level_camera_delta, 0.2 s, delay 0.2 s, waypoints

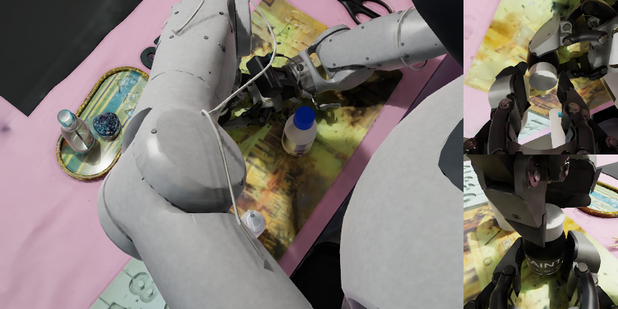R -23 954 394, -91 12 -40, -40 0 91, 46. L -23 907 394, 1 100 0, 100 -1 7, 32. Camera 988, 0 95 32, 100 0 0

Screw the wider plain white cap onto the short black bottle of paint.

R500500500501502500464 L500500500500501500468
